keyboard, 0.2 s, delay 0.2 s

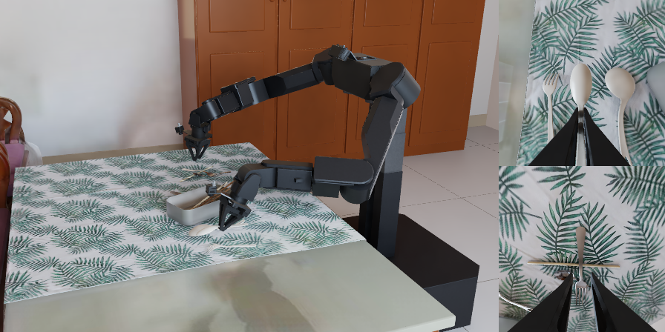R -204 716 2063, -11 99 8, 50 -1 86, 27. L -79 734 1489, -48 85 -21, -36 3 93, 8. Camera 782, 0 34 94, 100 0 0

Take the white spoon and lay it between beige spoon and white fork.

R> f1 L> a1 r2 k1 x8
